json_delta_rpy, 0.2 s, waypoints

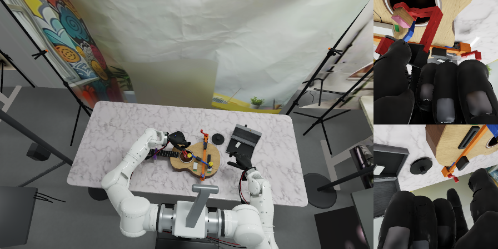R 390 -230 192, 19 90 -40, -97 23 4, 28, tips 17 -135 208, 30 -158 195, 12 -122 113, 25 -126 115, 25 -115 98. L 450 66 183, -46 -36 -82, 64 -77 -2, 15, tips -8 154 187, 1 166 190, -9 130 109, -4 126 98, 9 126 85. Camera -80 13 1416, 50 3 -87, 7 -100 0

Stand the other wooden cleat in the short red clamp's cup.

{"right": {"position": {"x": 0.0, "y": 0.1, "z": -0.1}, "rotation": {"roll": 0.0, "pitch": -0.1, "yaw": -0.1}, "grip": 0.35, "thumb": {"thumb_x": 0.3, "thumb_y": -0.1, "thumb_z": -0.1}, "index": {"index_x": 0.1, "index_y": 0.3, "index_z": -0.3}}, "left": {"position": {"x": 0.3, "y": 0.7, "z": -5.5}, "rotation": {"roll": 1.0, "pitch": -0.9, "yaw": -0.4}, "grip": 0.00, "thumb": {"thumb_x": -0.5, "thumb_y": 0.3, "thumb_z": -0.1}, "index": {"index_x": -0.2, "index_y": 0.4, "index_z": 0.2}, "ring": {"ring_x": 0.1, "ring_y": 0.0, "ring_z": 0.1}}}
